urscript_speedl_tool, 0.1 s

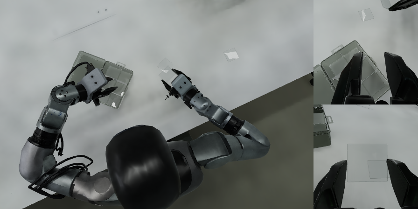R 47 753 197, -63 37 68, 70 -11 71, 47. L -142 669 148, 66 66 37, 49 0 -87, 26. Camera 846, 0 99 12, 100 0 0

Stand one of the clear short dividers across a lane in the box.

speedl(in_tool([0.078, -0.044, 0.033, -0.02, 0.63, -0.11]), a=5) # right
rq_move(247) # right
speedl(in_tool([0.089, 0.020, 0.114, -0.28, 0.02, -0.59]), a=5) # left
rq_move(173) # left
